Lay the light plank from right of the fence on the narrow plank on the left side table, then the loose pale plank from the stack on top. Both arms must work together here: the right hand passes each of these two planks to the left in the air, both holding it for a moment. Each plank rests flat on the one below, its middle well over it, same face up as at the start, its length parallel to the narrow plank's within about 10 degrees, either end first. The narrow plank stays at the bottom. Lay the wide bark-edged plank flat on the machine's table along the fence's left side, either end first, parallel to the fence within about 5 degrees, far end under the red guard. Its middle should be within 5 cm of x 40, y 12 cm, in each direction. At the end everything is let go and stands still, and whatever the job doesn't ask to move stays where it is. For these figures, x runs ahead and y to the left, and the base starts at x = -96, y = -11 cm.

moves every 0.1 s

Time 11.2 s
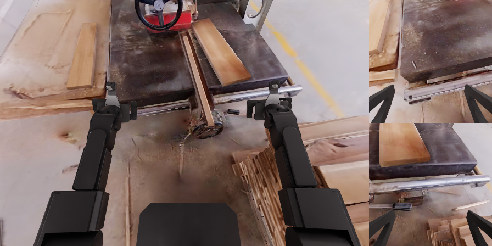C560 R579630346511553584599484497100e583607229 L439630344490553584599515502099e435607227

B520497502
B520497503
B520497503
B520497503
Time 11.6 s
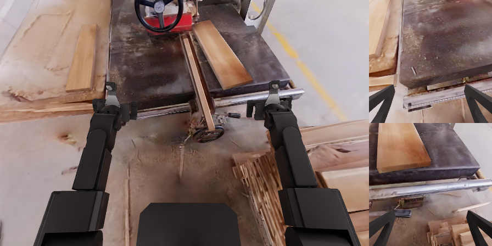C560 R578629351511553584599484497100e582605233 L438629349490553584599515502099e434606231

B520497503
B520497502
B520497502
B520497502
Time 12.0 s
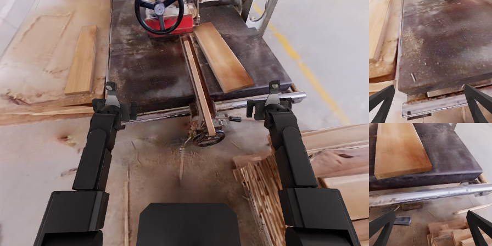C560 R577630350511553584599484497100e581606232 L438630348490553584599515502099e433606230

B520497503
B520497503
B520497503
B515498502
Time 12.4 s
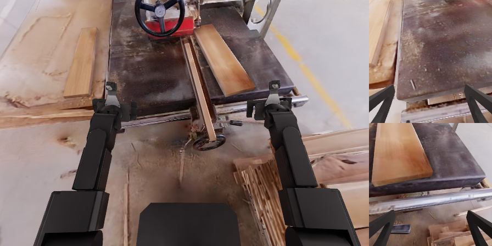C559 R579630351512553584599484497100e582606233 L439630349490553584599515502099e434607232

B510498501
B506499500
hold
hold
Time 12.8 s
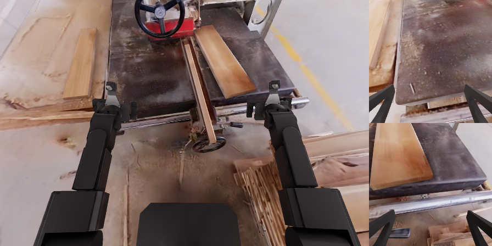C560 R576626350511553584599484497100e579603233 L436626348490553584599515502099e432603229

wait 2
R497494506499503506492 L507493492502499493500
R493487513498506512492 L514486484505497485500
R490480520500508514489 L517481478506496482492
R490474524501508515493 L520484476505496481492
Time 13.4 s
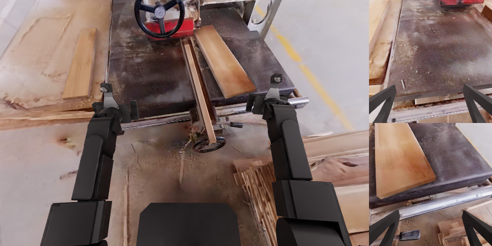C560 R573623354509559580599498490085e574603237 L441621343498549587600496505093e436604224

R492478521500508515488 L517480478506496482493
R494480519500509514492 L515479478506495482500
R491482519499508515488 L515480477506495482494
R490483519499507515492 L516481477506496482495
